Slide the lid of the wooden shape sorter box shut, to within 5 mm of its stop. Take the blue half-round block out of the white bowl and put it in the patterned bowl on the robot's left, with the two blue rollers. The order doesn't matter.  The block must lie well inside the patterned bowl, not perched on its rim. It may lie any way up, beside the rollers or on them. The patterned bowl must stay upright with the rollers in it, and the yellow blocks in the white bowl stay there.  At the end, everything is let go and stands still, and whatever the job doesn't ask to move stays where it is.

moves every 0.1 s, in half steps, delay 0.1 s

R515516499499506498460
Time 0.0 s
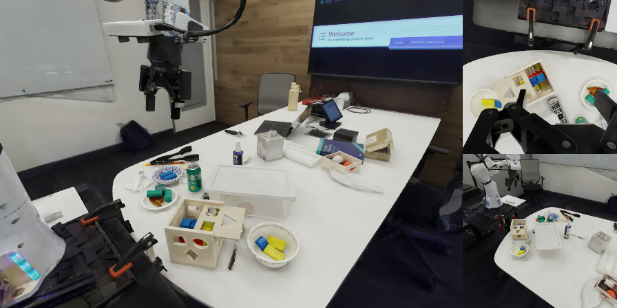C526 R462540371484597484420496560088e387435307

R528532496501510497460
R559564493502524493460
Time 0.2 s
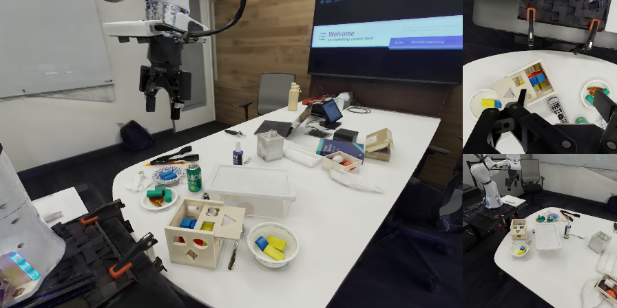C526 R463540371484597484420497560081e387435307

R581590489503536490460
R599610485503550486460
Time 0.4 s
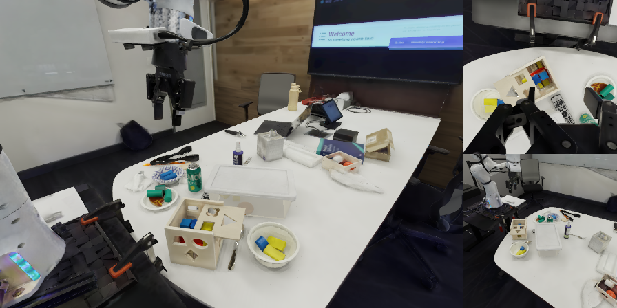C526 R466544371485598486424497564061e389434310

R609618483503560484460
R609618483502566482460
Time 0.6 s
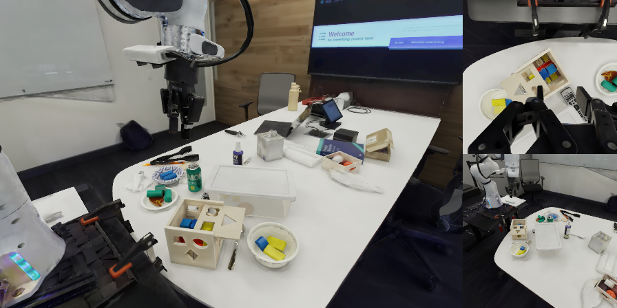C526 R473552370486599490432498573042e394434314

R605614485502568482462
R602610488502570482472
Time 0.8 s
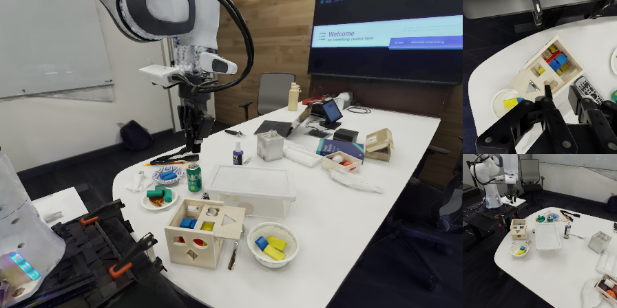C526 R481560368490599492445501583023e400433319

R599608491504570482482
R602608492504570482491
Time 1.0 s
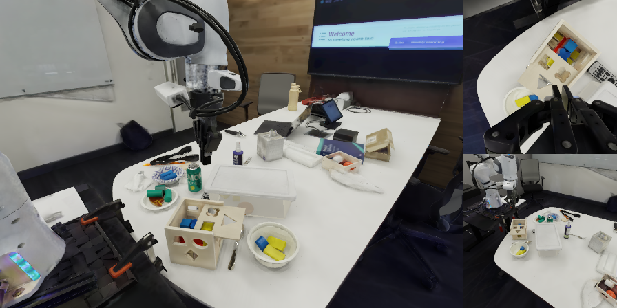C526 R488568367493600494460502591004e407434324

R604610494504570482500
R608618492505570483500
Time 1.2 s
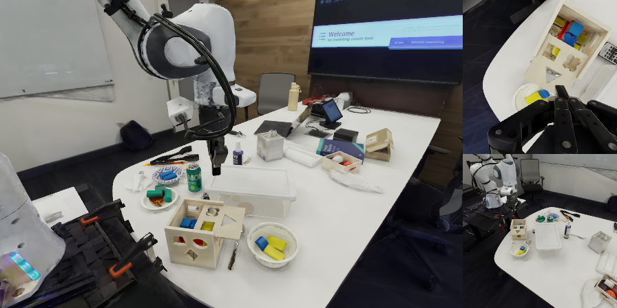C526 R494576366498600496476503597000e414435328

R610626492505568483500
R599628491503558486500
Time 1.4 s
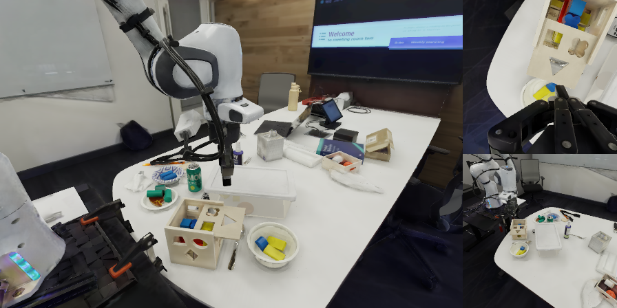C526 R501584365502600498493502600000e422438333

R588628491501548487500
R571614495501534491500
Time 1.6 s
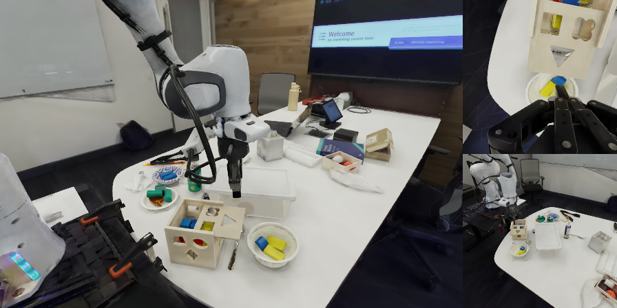C526 R507593364505600499507501600000e430443339

R559600498502522493500
R545576500501514497500
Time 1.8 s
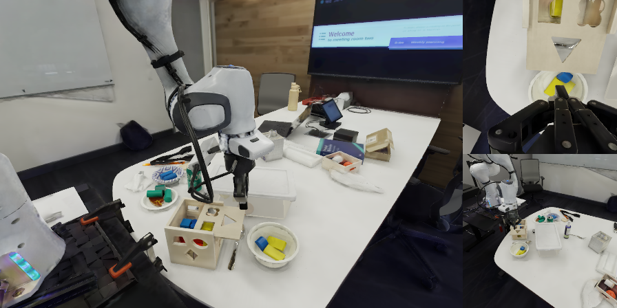C526 R511601363507600498515501599000e437448344

R536558504501508497500
R528534507504506499500
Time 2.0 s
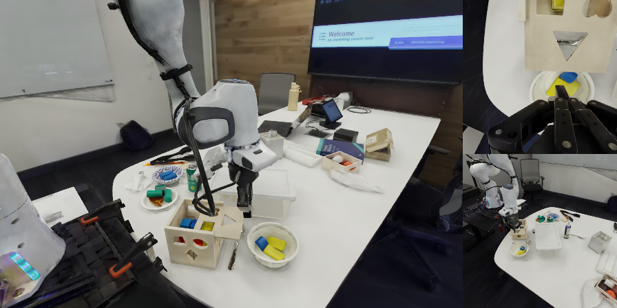C526 R513607363507600497517501599000e442452346

R521516509504504499500
R515506507
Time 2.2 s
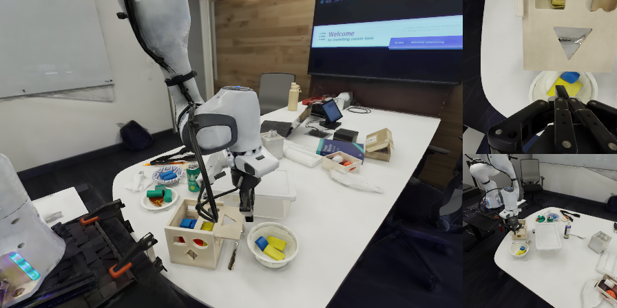C526 R514610363507600497518501598000e445454347

R513500506
R510500505
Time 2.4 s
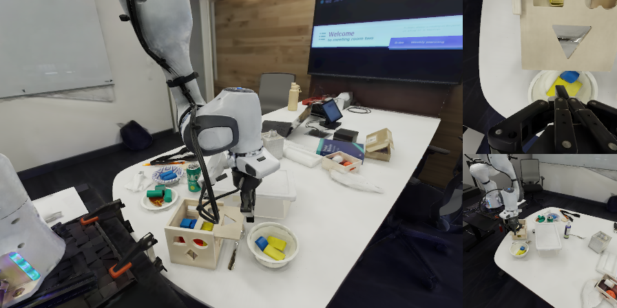C526 R515610363508600497518501598000e445454347

R508500505
R508500504
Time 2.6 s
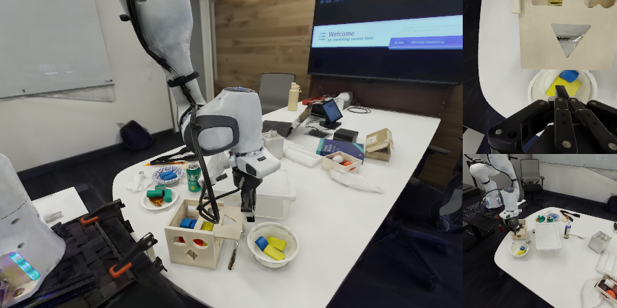C526 R515610363508600498519501598000e445454347

R507502502
R504502500
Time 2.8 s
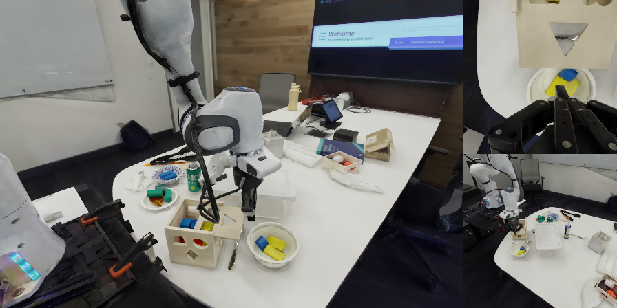C526 R516610364508600498520500598000e446454347

hold
hold
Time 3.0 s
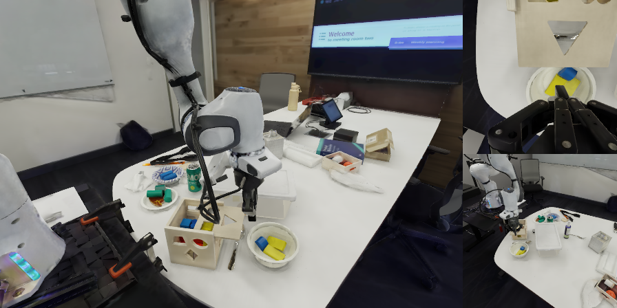C526 R516610364508600499520500598000e446455347

hold
hold
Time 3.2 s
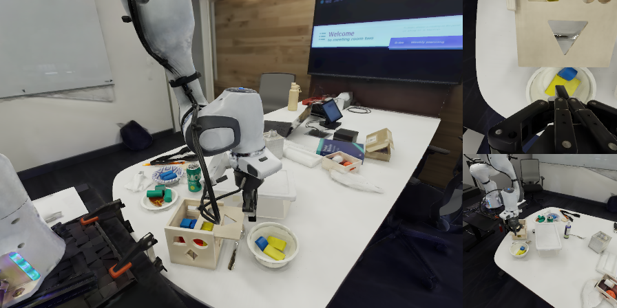C526 R516610364508600499520500598000e446455347

hold
R501510508
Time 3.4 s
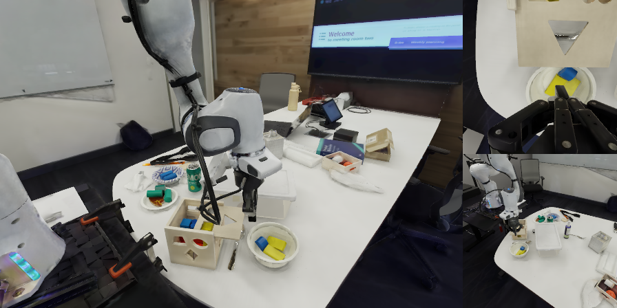C526 R516610364508600499519500598000e446455347

R502522516
R500536517
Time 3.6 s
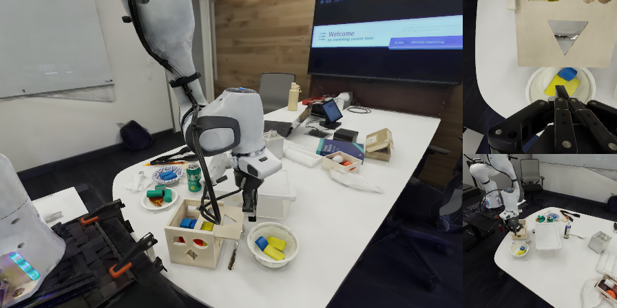C526 R516611364508600499519500598000e446455347

R500544511
R494540507
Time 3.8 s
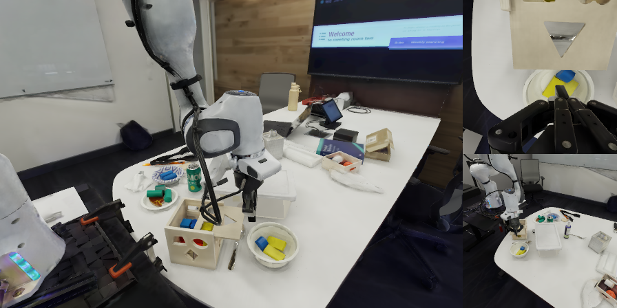C526 R516613366508600499519500598000e447457348

R489530504
R479518506
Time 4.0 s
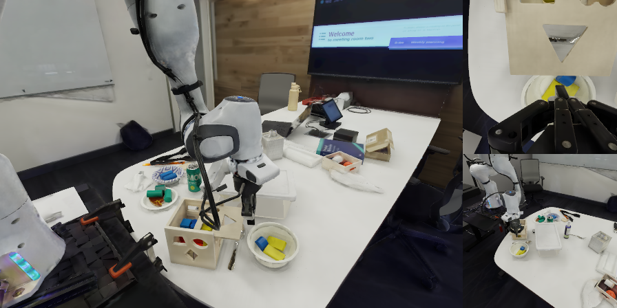C526 R515616366508600499519500598000e449459349

R469506507
R455500510
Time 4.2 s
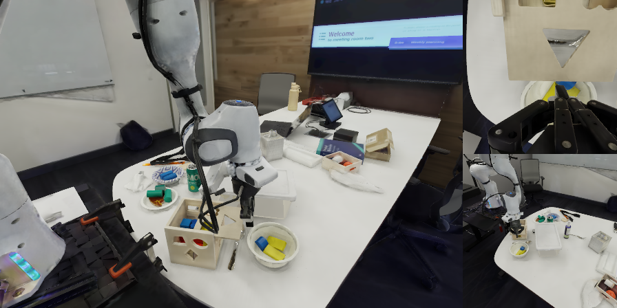C526 R514618366508600499518500598000e450460350

R442496511
R433494510
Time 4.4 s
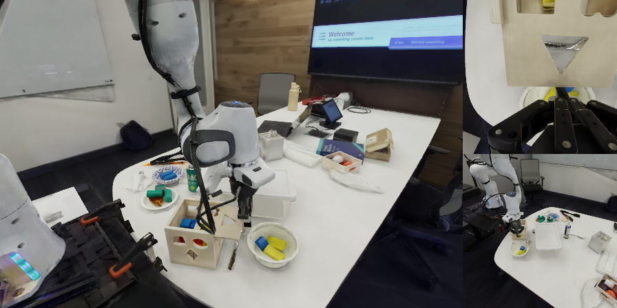C526 R513619367508600499518500598000e450460350

R426490512
R423486511
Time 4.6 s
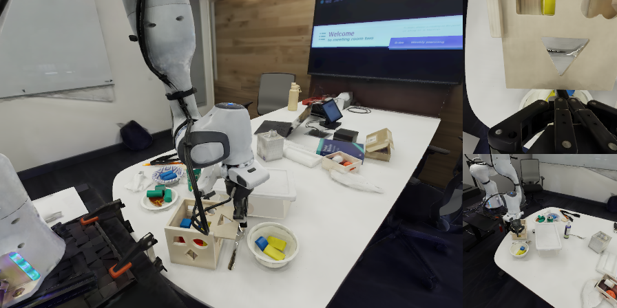C526 R509620368508600499517500599000e449460351

R423482511500506500500
R429480509500506500500
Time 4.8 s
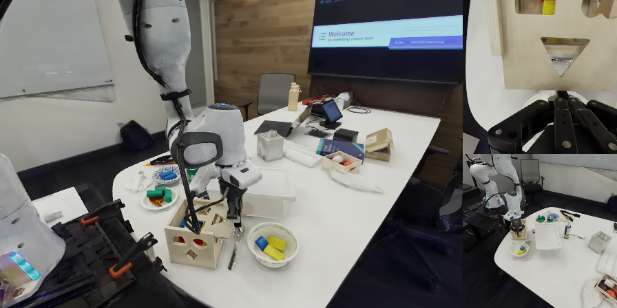C526 R505620369508600499517500599000e448459353

R434480507500506500500
R444480506
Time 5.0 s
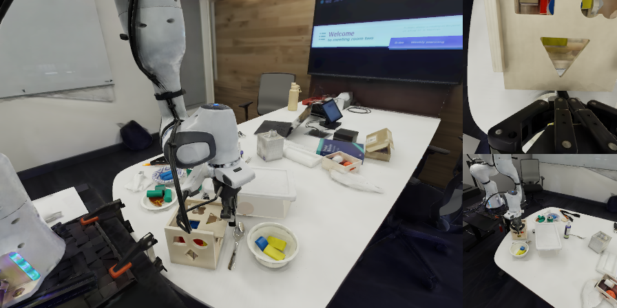C526 R501620370508600499517500599000e446458353

R453480505
R463482503
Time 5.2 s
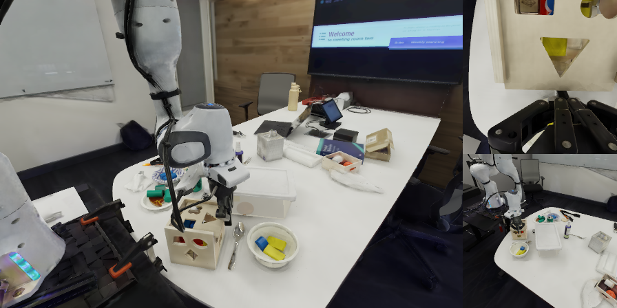C526 R499620370508600499517500598000e445458354

R470482500
R475482501
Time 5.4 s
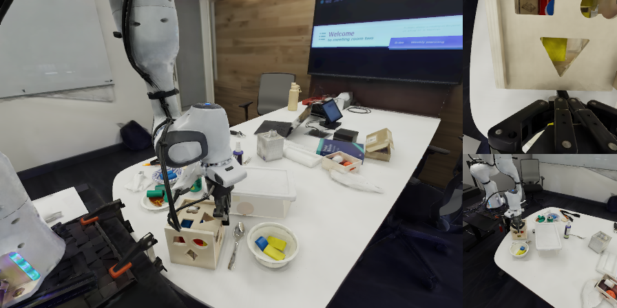C526 R497620370508600499517500598000e445457354

R478484499
R479484501
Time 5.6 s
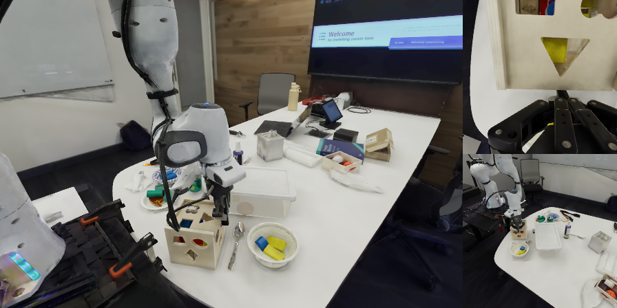C526 R497620370508600499517500598000e444457354

R479484501
R481484501
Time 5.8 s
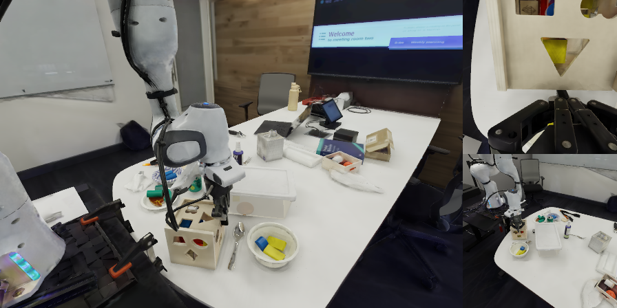C526 R496619370508600499518500598000e444457354

R489488500
R494492496
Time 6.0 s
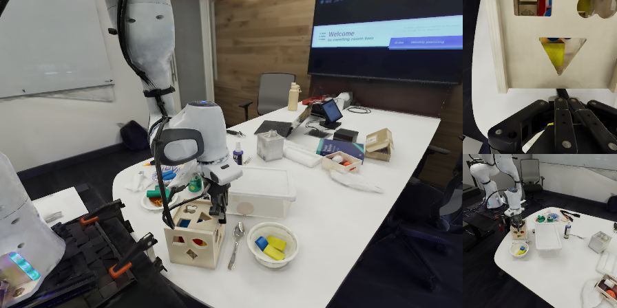C526 R495618371508600499519499598000e443456354

R498498494
R499502496
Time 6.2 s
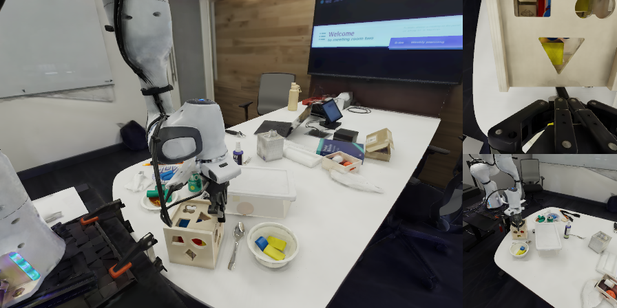C526 R494617371509600499520499598000e442455354

R499504498
R499504498
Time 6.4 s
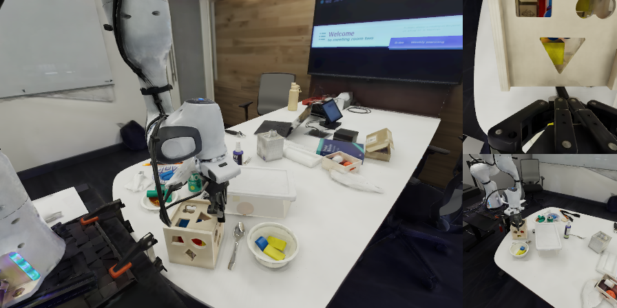C526 R494617370509600499520499598000e442455354

R499504498
R499504498
R500504500
R500504500
R500504500
R500504500
R519504495499502503540
R540502492499504503540
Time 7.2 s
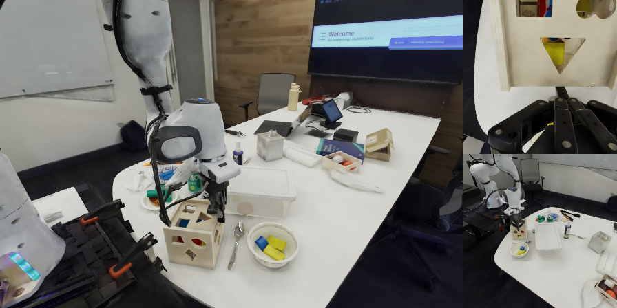C526 R494617370509600499520499598001e442455354

R569500492503520508540
R598496494507534512535
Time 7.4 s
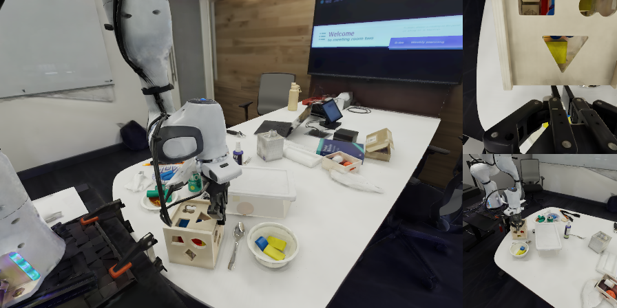C526 R495617369507600498521500598016e442455353

R612498497511548517526
R614500503514554520517
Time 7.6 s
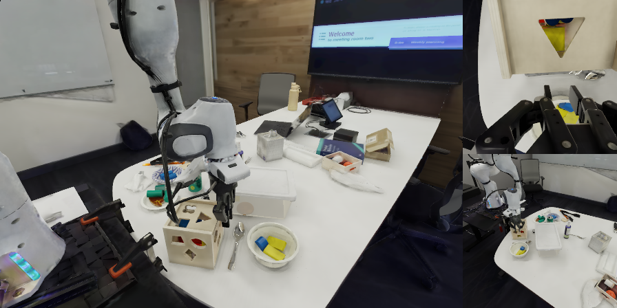C526 R500616368503600498530501596034e444455352

R609504513516556520508
R606508521516558520500
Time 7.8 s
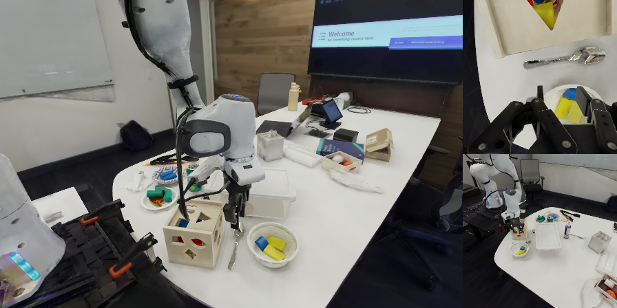C526 R508615367498600500542501591047e446456349

R598510524515552518500
R594512525514544516500
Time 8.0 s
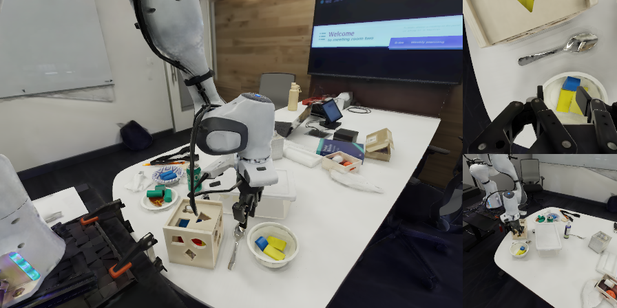C526 R514614367493600504554501584047e449458348

R580512522510532511500
R569512519509522507500
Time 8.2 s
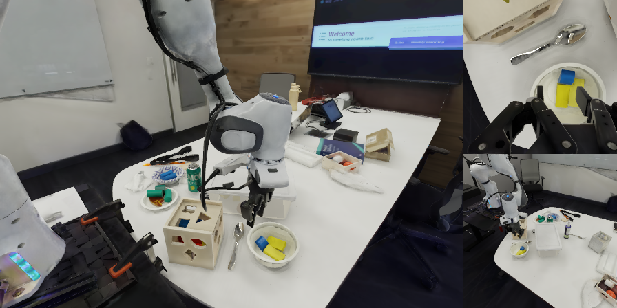C526 R519614368490599507563501578047e452460347

R549512518508514504500
R535510515507508502500
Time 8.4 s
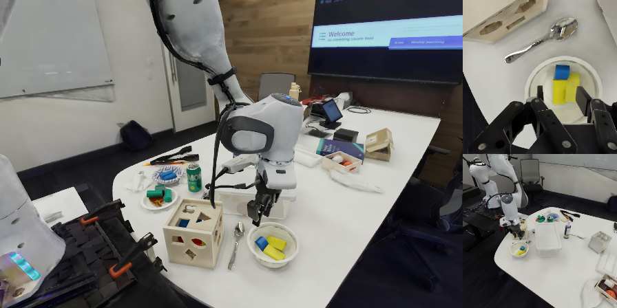C526 R523614368488599508566502575047e454462347

R524508513506506500500
R521506511506504500500
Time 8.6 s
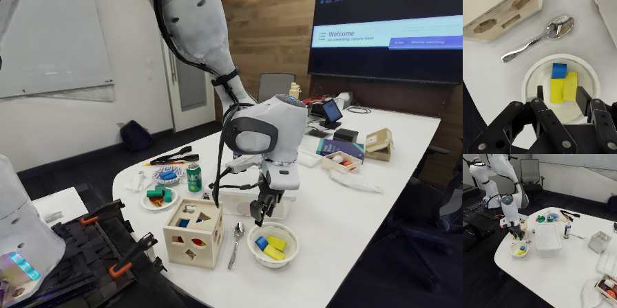C526 R524615369488599508567502574047e455463347

R519504510506504500500
R519504510506504500500
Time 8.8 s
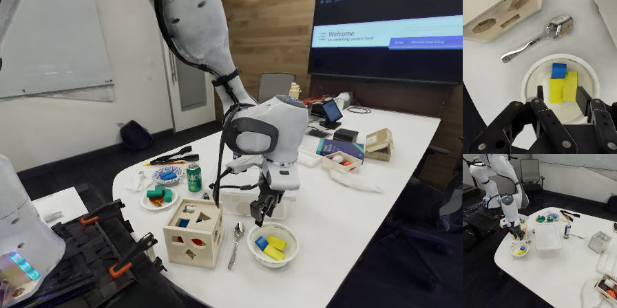C526 R525615369488599509567502574047e455464347

R515504507
R511504502
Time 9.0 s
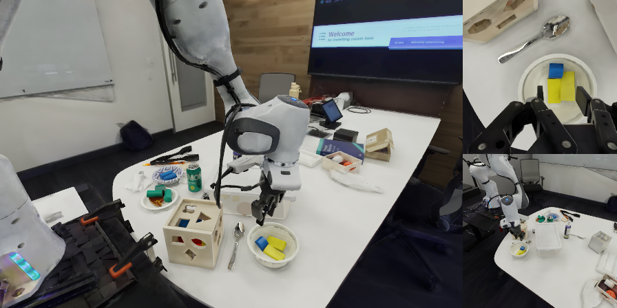C526 R526615370488599510568501573047e456464346

R505504502
hold
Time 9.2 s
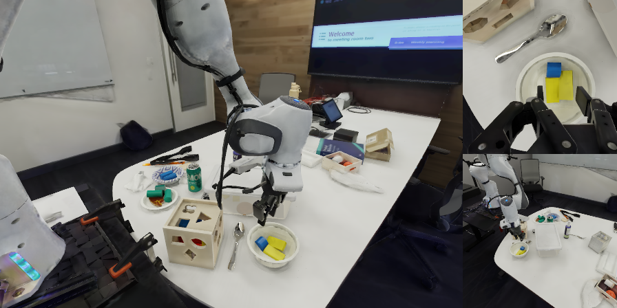C526 R527616370488599511569500572047e456465346

hold
hold
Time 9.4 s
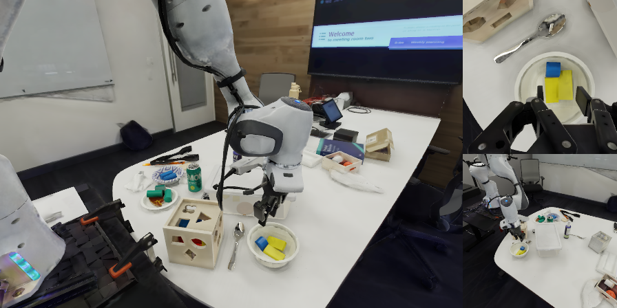C526 R527616370488599511569500572047e457465346

hold
hold
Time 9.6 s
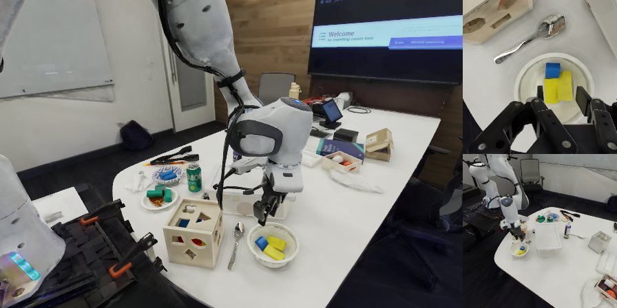C526 R527616370488599511569500572047e457465346

hold
hold
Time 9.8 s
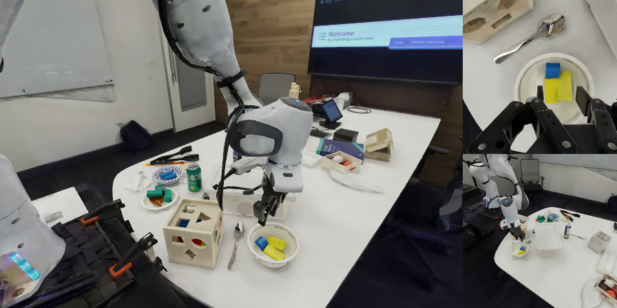C526 R527616370488599511569500573047e457465346

hold
hold
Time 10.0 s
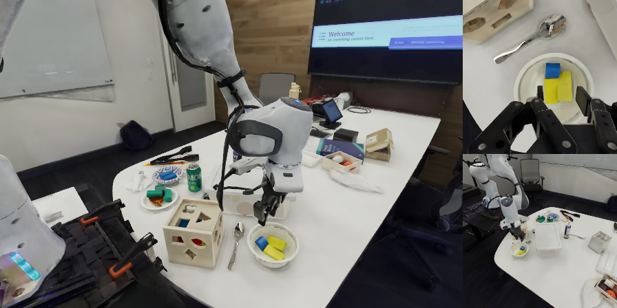C526 R527616370488599511568500573047e457465346

hold
R498518501
R498536505
R497568510498502501500
R500594517497504499500
